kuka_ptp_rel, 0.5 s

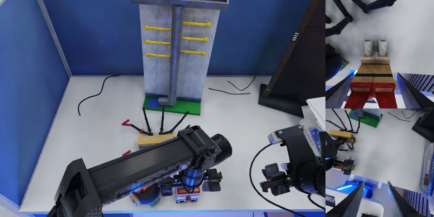R joints 1 46 57 -64 -6 -9, 219 -275 215, 55 14 -82, 24 -97 -1, 49. L joints -61 135 120 -75 -2 -63, 233 -86 58, 0 0 -100, 6 -100 0, 87. Camera -2 2 703, 65 -3 -76, -3 -100 1

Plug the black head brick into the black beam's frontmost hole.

R: GRIP(49.5)
L: PTP_REL {A1 -0.02, A2 -0.29, A3 -0.67, A4 0.52, A5 -0.02, A6 -0.18}
L: GRIP(21.7)
